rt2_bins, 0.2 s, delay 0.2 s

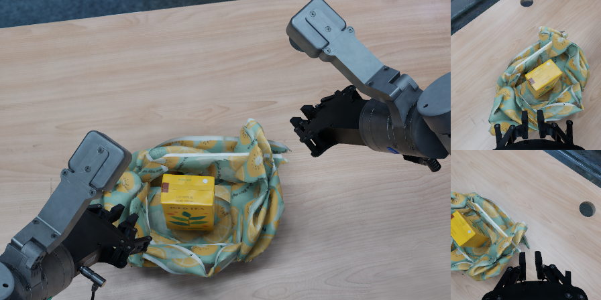R 467 -39 189, 47 39 -79, 67 -74 3, 13. L 379 186 164, 52 -44 -73, -66 -75 -1, 13. Camera 113 99 941, 40 -5 -92, -12 -99 0

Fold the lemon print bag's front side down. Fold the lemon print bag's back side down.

0 127 139 125 126 133 136 255 124 121 125 129 129 123 255
